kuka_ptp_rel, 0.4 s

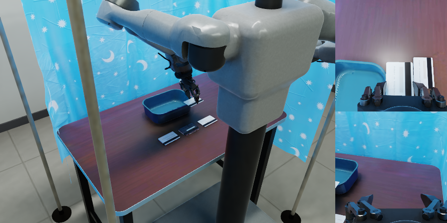R joints 43 -62 -106 138 41 -19 -17, 297 -333 221, 79 22 -58, 27 -96 0, 89. L joints -35 -74 99 -101 -83 34 2, 367 -66 108, 3 -34 -94, -100 -7 0, 53. Camera -535 718 865, 67 -47 -57, -58 -82 0

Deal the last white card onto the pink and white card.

L: PTP_REL {A1 8.83, A2 -7.07, A3 1.89, A4 2.11, A5 -3.08, A6 -2.58, A7 -10.99}
L: GRIP(45.8)
